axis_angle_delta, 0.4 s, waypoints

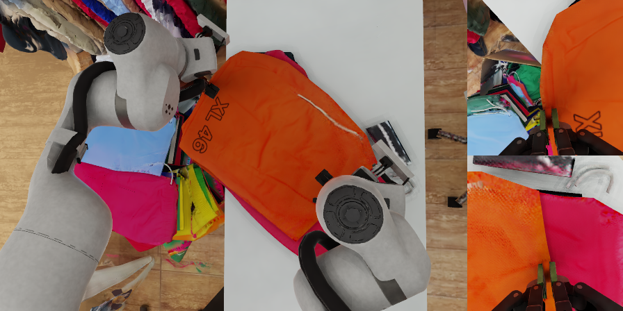R 498 -128 274, 0 -1 -100, -70 -71 0, 10. L 747 187 273, 0 -1 -100, -56 -83 1, 9. Camera 549 -97 1055, 4 26 -96, 1 -97 -26

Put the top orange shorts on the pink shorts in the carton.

right position: 2.9 3.7 14.7; gripper: 0.0
left position: -3.0 -3.7 14.9; rotation: 1.00 0.04 -0.09 0.5; gripper: 0.0
